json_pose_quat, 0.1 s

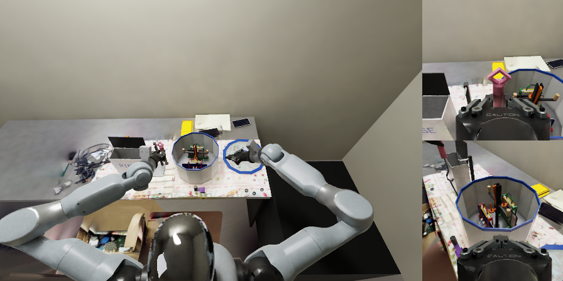R 568 -164 256, 43 63 -64, 83 -56 1, 0. L 577 176 340, 81 -9 -58, -12 -99 0, 20. Camera -51 -62 1164, 64 -2 -77, -5 -100 -2
{"right": {"position": [0.568, -0.164, 0.256], "rotation": [0.196, -0.800, -0.426, -0.375], "gripper": 0.000}, "left": {"position": [0.577, 0.176, 0.340], "rotation": [0.026, 0.886, -0.052, 0.460], "gripper": 0.020}}

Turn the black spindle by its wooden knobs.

{"left": {"position": [0.594, 0.213, 0.280], "rotation": [0.026, 0.889, -0.049, 0.455], "gripper": 0.000}}
